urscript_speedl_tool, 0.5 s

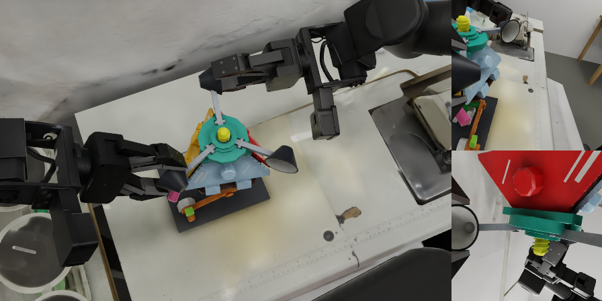R -11 543 321, -98 -3 -21, 7 -98 -19, 51. L -82 556 168, 79 61 10, -52 74 -43, 51. Camera 799, 0 94 35, 100 0 0

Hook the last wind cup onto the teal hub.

speedl(in_tool([0.001, -0.010, 0.000, 0.00, 0.00, 0.14]), a=5) # right
rq_move(230) # right
speedl(in_tool([0.000, 0.000, 0.000, 0.00, 0.00, 0.00]), a=5) # left
rq_move(230) # left
